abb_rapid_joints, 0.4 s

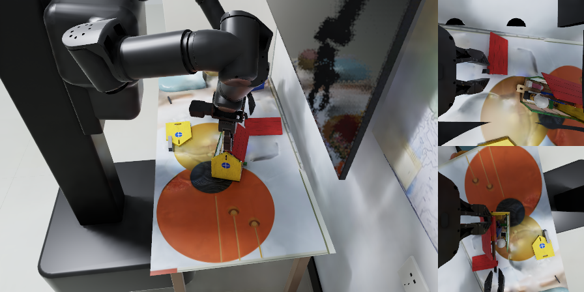R joints -110 -23 147 -123 -8 15 29, 307 -57 174, 4 15 -99, 28 95 16, 15. L joints -86 51 -132 -88 34 11 -24, 418 251 66, 14 -27 -95, -99 2 -15, 41. Camera 194 -895 1032, 7 70 -71, 100 -9 0
T_ROB_R: MoveAbsJ [-110.4,-22.9,146.7,-123.1,-8.1,15.1,29.4], vmax, fine, tool0;
T_ROB_R: g_MoveTo 15.3;
T_ROB_L: MoveAbsJ [-85.7,51.4,-132.5,-87.7,33.9,11.1,-23.6], vmax, fine, tool0;
T_ROB_L: g_MoveTo 40.8;

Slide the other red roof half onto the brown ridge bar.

T_ROB_R: g_MoveTo 0.0;
T_ROB_L: MoveAbsJ [-84.5,50.3,-132.1,-86.2,34.2,10.5,-23.1], vmax, fine, tool0;
T_ROB_L: g_MoveTo 41.2;
